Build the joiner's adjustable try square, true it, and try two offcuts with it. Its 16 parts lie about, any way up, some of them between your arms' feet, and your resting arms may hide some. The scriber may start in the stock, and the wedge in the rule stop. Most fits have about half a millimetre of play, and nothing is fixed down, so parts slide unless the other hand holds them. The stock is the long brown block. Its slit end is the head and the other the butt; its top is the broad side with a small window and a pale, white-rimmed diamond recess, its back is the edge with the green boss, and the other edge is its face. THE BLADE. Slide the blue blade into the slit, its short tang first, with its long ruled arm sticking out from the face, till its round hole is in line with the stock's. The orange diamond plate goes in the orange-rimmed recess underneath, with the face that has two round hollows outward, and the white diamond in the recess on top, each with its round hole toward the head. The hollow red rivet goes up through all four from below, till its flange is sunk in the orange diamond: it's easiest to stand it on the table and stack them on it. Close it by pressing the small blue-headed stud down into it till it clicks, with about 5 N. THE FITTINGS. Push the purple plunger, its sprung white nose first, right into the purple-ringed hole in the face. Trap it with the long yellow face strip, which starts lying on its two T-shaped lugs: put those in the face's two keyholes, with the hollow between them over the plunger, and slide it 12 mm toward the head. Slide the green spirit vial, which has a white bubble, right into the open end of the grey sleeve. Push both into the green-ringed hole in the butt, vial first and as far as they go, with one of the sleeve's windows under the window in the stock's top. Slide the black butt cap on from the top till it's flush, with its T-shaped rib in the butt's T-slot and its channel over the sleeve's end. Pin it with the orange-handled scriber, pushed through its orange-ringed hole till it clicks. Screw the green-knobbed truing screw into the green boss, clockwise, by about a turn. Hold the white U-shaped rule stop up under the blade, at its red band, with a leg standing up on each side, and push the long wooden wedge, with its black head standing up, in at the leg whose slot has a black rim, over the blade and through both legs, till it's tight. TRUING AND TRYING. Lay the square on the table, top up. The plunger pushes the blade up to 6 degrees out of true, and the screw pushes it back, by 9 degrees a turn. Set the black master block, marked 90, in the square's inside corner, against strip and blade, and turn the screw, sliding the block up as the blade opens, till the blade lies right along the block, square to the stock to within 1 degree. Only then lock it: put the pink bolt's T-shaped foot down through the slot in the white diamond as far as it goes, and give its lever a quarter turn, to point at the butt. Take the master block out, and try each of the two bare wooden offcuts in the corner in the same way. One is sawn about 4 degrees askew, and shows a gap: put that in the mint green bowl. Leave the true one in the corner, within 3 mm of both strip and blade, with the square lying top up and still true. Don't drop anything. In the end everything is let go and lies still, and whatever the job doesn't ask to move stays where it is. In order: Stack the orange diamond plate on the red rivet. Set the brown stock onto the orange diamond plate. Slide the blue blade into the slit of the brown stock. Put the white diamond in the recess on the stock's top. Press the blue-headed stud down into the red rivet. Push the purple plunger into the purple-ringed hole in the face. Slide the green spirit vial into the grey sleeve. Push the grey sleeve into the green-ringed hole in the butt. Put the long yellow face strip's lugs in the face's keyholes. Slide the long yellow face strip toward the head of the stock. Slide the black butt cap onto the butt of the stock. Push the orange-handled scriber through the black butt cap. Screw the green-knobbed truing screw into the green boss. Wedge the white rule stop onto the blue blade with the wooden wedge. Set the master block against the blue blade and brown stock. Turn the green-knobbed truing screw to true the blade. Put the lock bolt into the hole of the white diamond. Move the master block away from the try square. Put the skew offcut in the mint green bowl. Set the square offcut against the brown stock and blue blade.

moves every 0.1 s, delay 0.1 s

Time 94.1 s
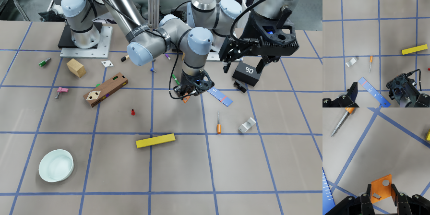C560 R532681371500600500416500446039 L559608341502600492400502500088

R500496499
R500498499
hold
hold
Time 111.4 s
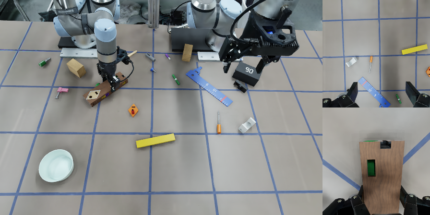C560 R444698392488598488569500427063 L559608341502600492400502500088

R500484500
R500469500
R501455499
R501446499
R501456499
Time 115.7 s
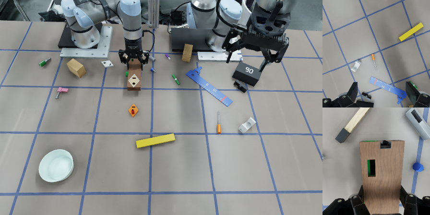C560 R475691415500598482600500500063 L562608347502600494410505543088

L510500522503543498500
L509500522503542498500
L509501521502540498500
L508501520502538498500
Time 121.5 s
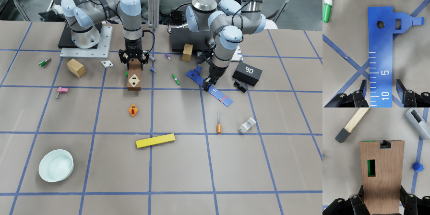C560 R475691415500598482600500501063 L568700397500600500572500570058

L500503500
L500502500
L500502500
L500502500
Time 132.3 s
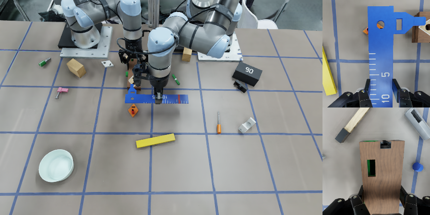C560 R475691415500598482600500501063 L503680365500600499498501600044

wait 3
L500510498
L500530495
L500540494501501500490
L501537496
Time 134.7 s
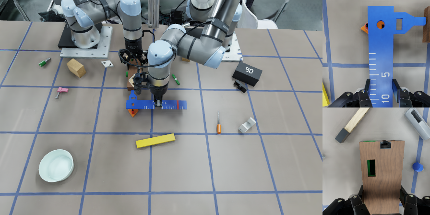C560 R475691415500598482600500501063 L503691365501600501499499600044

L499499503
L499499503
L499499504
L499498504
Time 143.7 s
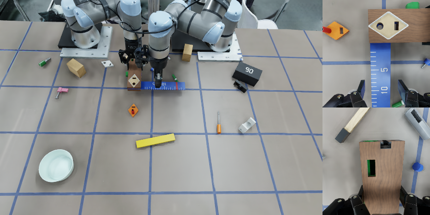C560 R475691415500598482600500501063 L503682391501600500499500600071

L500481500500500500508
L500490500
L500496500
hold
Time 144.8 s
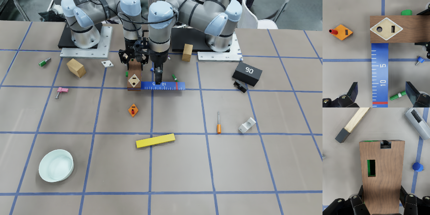C560 R475691415500598482600500501063 L503675390500600501498499600087

L497504470510475502500
L497505460513467502500
L498506452515460502500
L499506443518454501500
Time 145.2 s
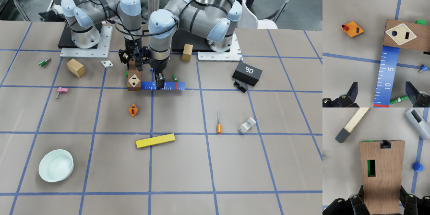C560 R475691415500598482600500501063 L502676384498600508479492597087

L502507436521448500500
L505508430523444500500
L509510425526440499500
L513511421528437498500
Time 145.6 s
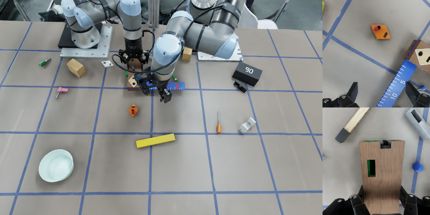C560 R475691415500598482600500501063 L501677369491597522442477578087

L518512417530436497500
L523512416532435496500
L528513415533435495500
L533514416534436494500
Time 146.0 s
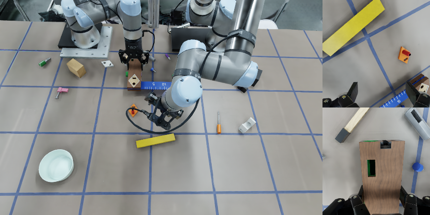C560 R475691415500598482600500501063 L505680347475589538409465523087

L537514418535438494500
L540514422535441494500
L542514426535444494500
L543514432534449495500
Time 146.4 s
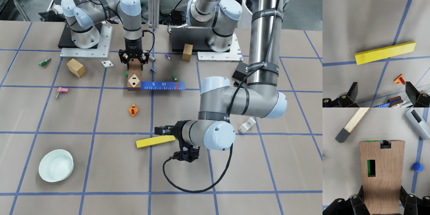C560 R475691415500598482600500501063 L513683327458579545410472466087

L542514439532454495500
L540513447529460496500
L535512455525466497500
L530510464520473498500
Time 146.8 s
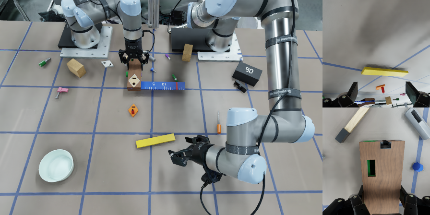C560 R475691415500598482600500501063 L522685314446570546427487433087

L522508474515480498500
L515506484510488499500
L509504491506493499500
L505503496503496500500
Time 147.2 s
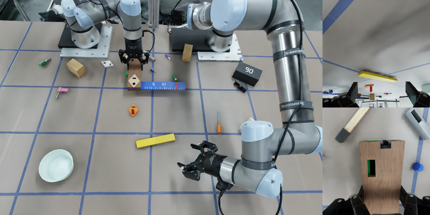C560 R475691415500598482600500501063 L527687307439565544440498420087

L503502498
L502502499
L501502500
L500502500
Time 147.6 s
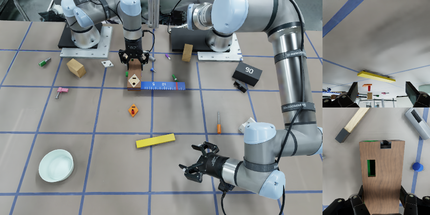C560 R475691415500598482600500501063 L528687306437565544442500418087

hold
hold
hold
hold
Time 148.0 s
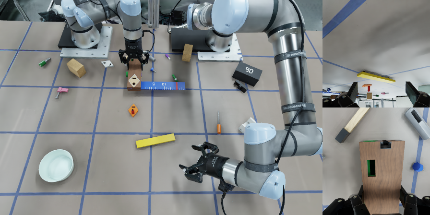C560 R475691415500598482600500501063 L528687306437564544443500418087

hold
R503497485
R506491454
R506488439
R505490445
R503493461
R501496477
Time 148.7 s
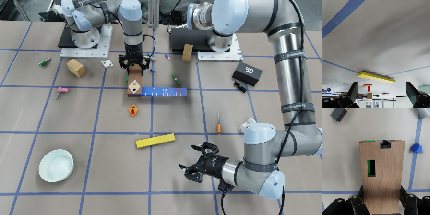C560 R476689404500598482600500501063 L528687306437564544443500418087

R500498489
R500499495
R500500498
hold
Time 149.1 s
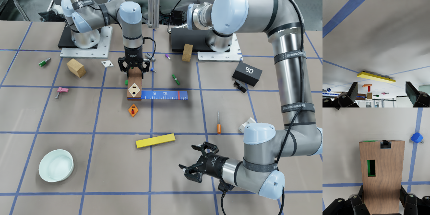C560 R476688400500598482600500501063 L528687306437564544442500418087

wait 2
R500500484
R499500452
R497500435
R497500443
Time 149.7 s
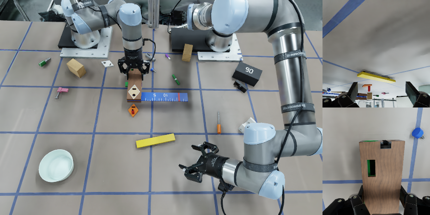C560 R476688396500598482600500501063 L528687306437564544442500418087

R497500459
R498500477
R499500488
R500500495
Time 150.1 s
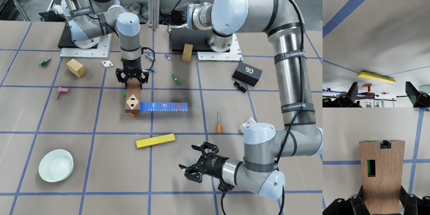C560 R475688384500598482600500501063 L528687306437564544443500418087

hold
R501500504
R501500505
R501500505
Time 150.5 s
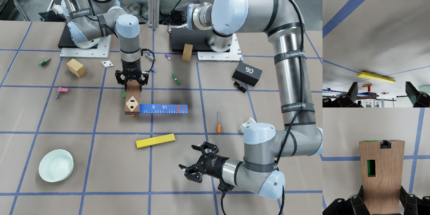C560 R475688382500598482600500501063 L528687306437564544443500418087

R500500505
R500499503
hold
hold
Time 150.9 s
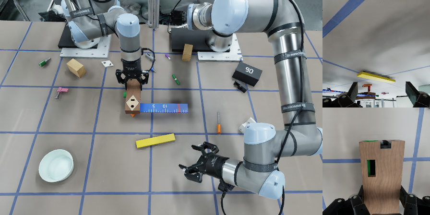C560 R476688383500598482600500501063 L528687306437564544443500418087

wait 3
R500501499499501500490
R500502499
R500503499
R500505500
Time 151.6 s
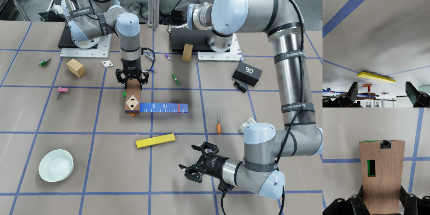C560 R475688383500598481600500500063 L528687306437564544443500418087

R500506501
R500505501
R500505501
R500505501
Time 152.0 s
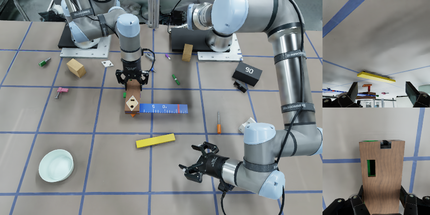C560 R475689383500598481600500500063 L528687306437564544443500418087

R500505501
R500505501
R500506501
R500505501
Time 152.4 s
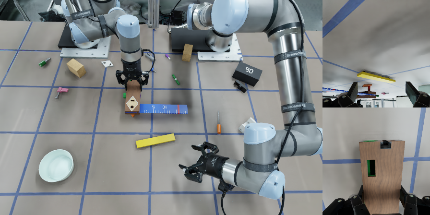C560 R475690383500598481600500500063 L528687306437564544443500418087

R500505501
R500505501
R500505501
R500506501
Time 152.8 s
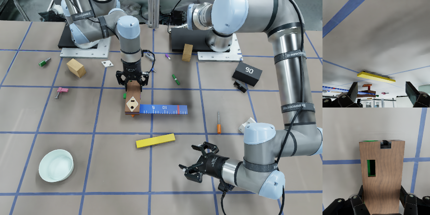C560 R475691383500598481600500500063 L528687306437564544443500418087

R500506501
R500505501
R500505501
R500505501
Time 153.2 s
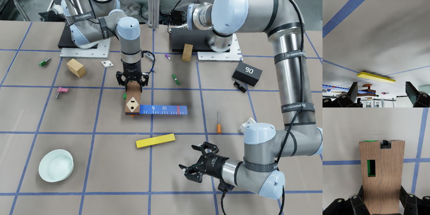C560 R475692383500598481600500500063 L528687306437564544443500418087

R500505501
R500505501
R500505501
R500505501
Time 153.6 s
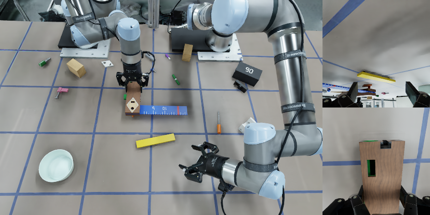C560 R475693383500598481600500500063 L528687306437564544443500418087

R500505501
R500505501
R500506501
R500506501
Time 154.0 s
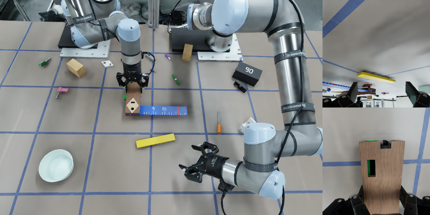C560 R476694383500598481600500500063 L528687306437564544443500418087

R500506501
R500505501
R500505501
R500505501
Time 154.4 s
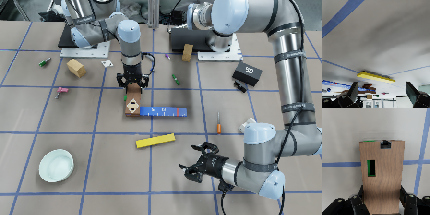C560 R476695383500598481600500500063 L528687306437564544443500418087

R500505501
R500505501
R500505501
R500505501
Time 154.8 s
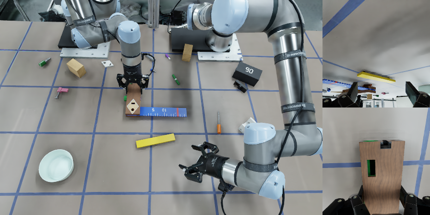C560 R476696383500598481600500500063 L528687306437564544443500418087

R500505501
R500505501
R500505501
R500506501
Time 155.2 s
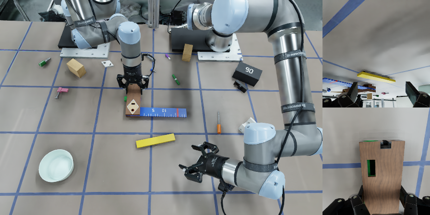C560 R476697383500598481600500500063 L528687306437564544443500418087

R500506501
R500505501
R500504501
R500503501
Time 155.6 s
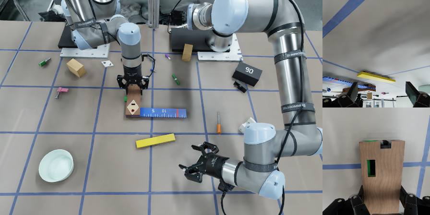C560 R476698383500598481600500500063 L528687306437564544443500418087

R500502501
hold
hold
hold
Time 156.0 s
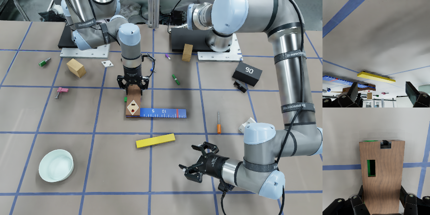C560 R476698383500598481600500500063 L528687306437564544443500418087

R500500500500500499520
R500500500500500499520
R500500500500500499520
R500500499500500500520
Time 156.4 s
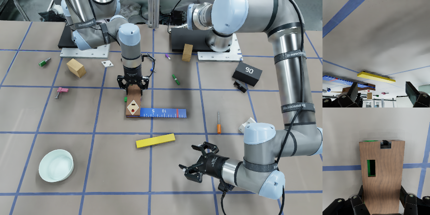C560 R476698383500598481600500500066 L528687306437564544443500418087

R500487500500500500514
R500475500
R500457500500500500504
R500444499
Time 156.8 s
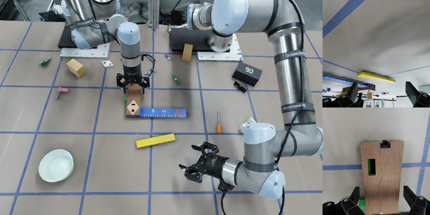C560 R476696383501598481600499500083 L528687306437564544443500418087

R500453500
R500466500
R500480500
R500489500
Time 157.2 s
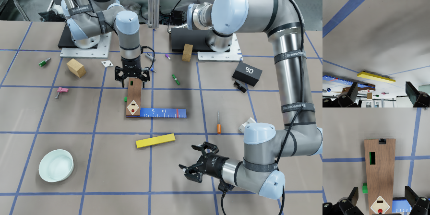C560 R475685383501598481600499500087 L528687306437564544443500418087

R500494500
R500497500
hold
hold
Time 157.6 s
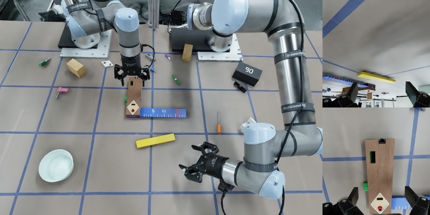C560 R475683383501598481600499500087 L528687306437564544443500418087

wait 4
R498501501500503500500
R496501503501506500500
R492502506501510499500
R488502509502515499500
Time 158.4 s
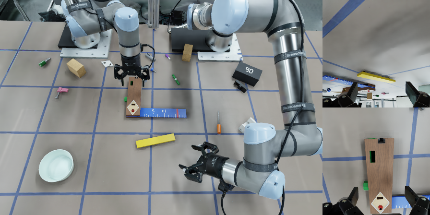C560 R475683384500598481600499497087 L528687306437564544443500418087

R484502512503520498500
R481502514503525498500
R479503517504529498500
R476504520504533498500
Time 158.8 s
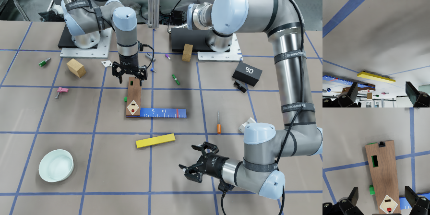C560 R471684386499599483598498480087 L528687306437564544443500418087

R474504522504536498500
R472505524504539498500
R471505526504542498500
R470506528504545499500
